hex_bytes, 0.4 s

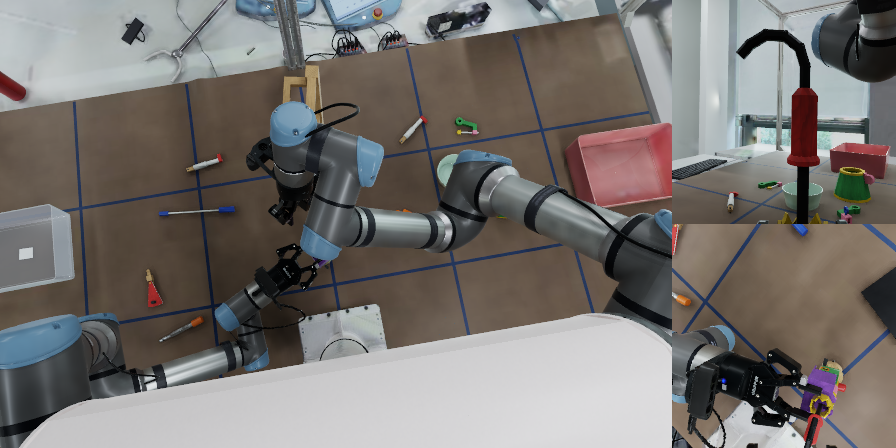R -98 920 194, -8 95 -29, 63 27 73, 48. L -63 1151 132, 80 -1 60, 60 -2 -80, 46. Camera 1347, -1 98 18, 100 1 0

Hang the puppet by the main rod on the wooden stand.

80080080080080080074A8017FD72B800800800744
